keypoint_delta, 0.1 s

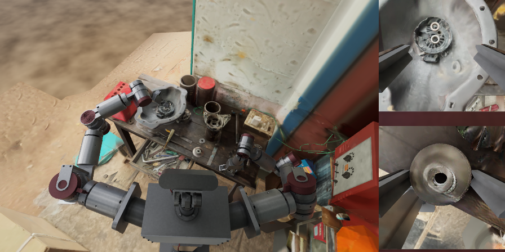R 285 1207 469, 1 99 13, 100 -1 2, 77. L -150 956 809, 22 87 43, 89 0 -46, 82. Camera 1208, 2 83 56, 100 -2 0

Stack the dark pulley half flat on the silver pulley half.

R500500500541499501460500499 L500500500504500498496500502
